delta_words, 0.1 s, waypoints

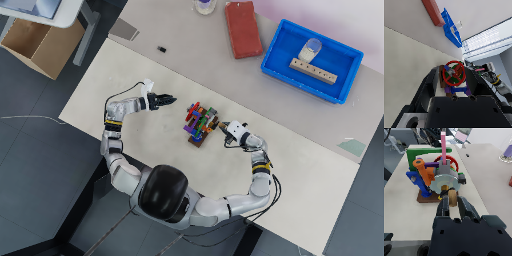R 117 1365 250, -70 49 52, 58 -3 82, 15. L -78 1350 359, 93 26 26, 35 -84 -42, 49. Camera 1468, 0 98 17, 100 0 0

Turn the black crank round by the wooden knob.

R left 9 up 4 near 12 tipnear 1 close 15 L right 0 tipnear 1 tipright 1 open 1
